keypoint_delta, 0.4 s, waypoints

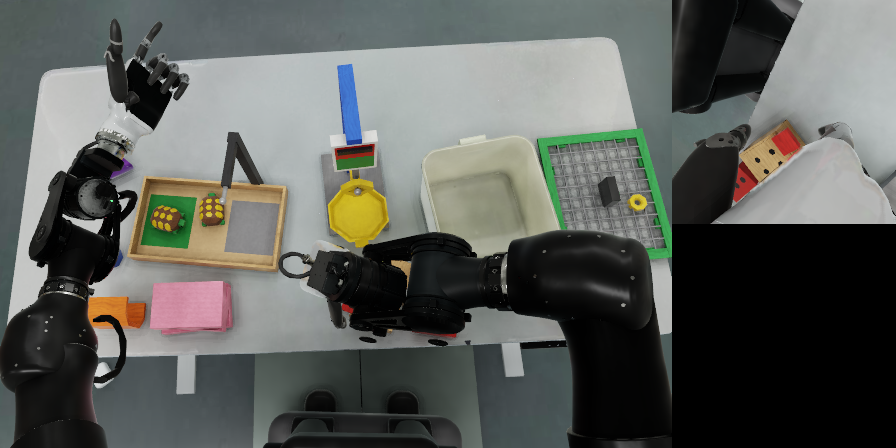R -38 849 127, 17 94 -28, -48 33 82, 60, tips 41 83 228, 50 164 224, 11 109 168, -6 123 161, -22 138 155. L -290 634 482, 52 -60 61, 15 77 63, 94, tips -70 60 227, -75 178 213, -16 105 170, 1 120 164, 17 134 159. Camera 869, -5 96 29, 100 5 0

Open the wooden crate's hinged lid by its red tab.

R499512499498494494508497487 Lt500500500m500500500
